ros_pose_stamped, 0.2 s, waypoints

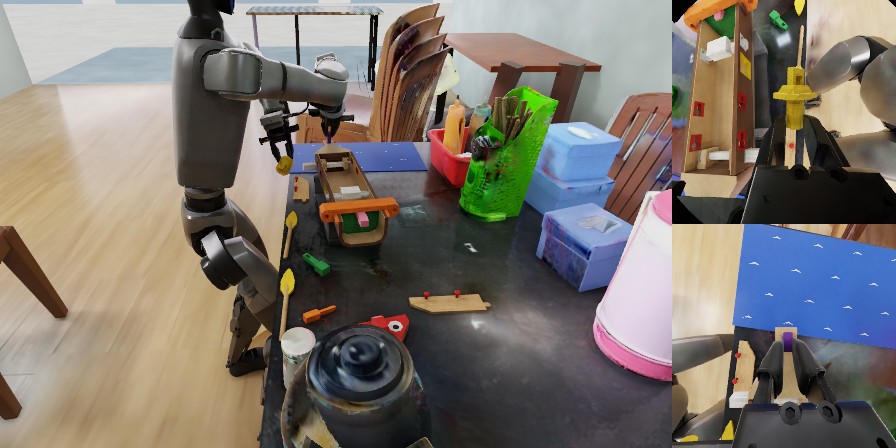R 279 109 121, 10 47 -88, 98 -21 0, 9. L 126 10 106, -2 -66 -75, -92 30 -24, 18. Camera -124 -886 519, 33 78 -54, 92 -39 0
right_pose: {position: {x: 0.2790, y: 0.1092, z: 0.1208}, orientation: {x: -0.754, y: -0.608, z: -0.195, w: 0.156}}
right_gripper: {position: 0.0092}
left_pose: {position: {x: 0.1262, y: 0.0101, z: 0.1059}, orientation: {x: 0.516, y: -0.780, z: 0.288, w: 0.206}}
left_gripper: {position: 0.0176}

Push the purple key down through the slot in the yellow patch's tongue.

right_pose: {position: {x: 0.2790, y: 0.1092, z: 0.1208}, orientation: {x: -0.754, y: -0.608, z: -0.194, w: 0.157}}
right_gripper: {position: 0.0000}
left_pose: {position: {x: 0.1276, y: -0.0017, z: 0.1039}, orientation: {x: 0.590, y: -0.720, z: 0.276, w: 0.238}}
left_gripper: {position: 0.0000}
